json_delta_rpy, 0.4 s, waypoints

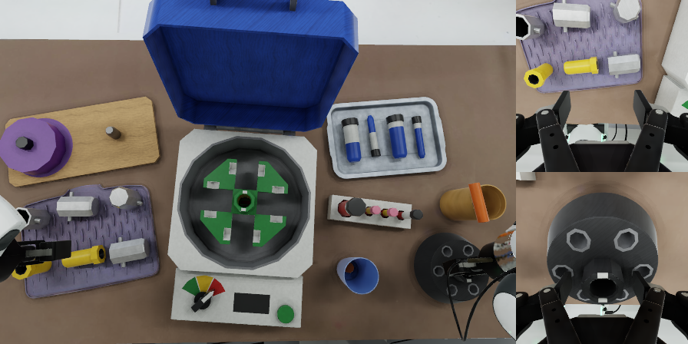R 340 -473 86, -27 -1 -96, 3 -100 0, 75. L 401 358 272, 0 0 -100, 7 -100 0, 68. Camera 444 9 851, 16 -2 -99, 0 -100 2

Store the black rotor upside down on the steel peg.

{"right": {"position": {"x": -0.4, "y": 0.3, "z": 0.2}, "rotation": {"roll": 0.0, "pitch": 0.3, "yaw": 0.0}, "grip": 0.19}, "left": {"position": {"x": 1.2, "y": 0.1, "z": -0.1}, "rotation": {"roll": 0.3, "pitch": -0.2, "yaw": 0.3}}}
